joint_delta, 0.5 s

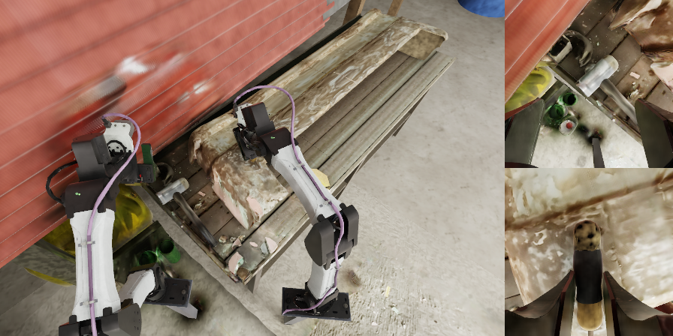R joints 32 105 106 -48 1 -1, 401 -1 250, 59 35 -72, 53 -85 3, 25. L joints 17 58 74 -52 13 8, 273 297 311, 82 1 -57, 3 -100 2, 87. Camera -126 -36 965, 54 2 -84, 7 -100 3

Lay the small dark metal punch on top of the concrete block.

R480504490533460481475
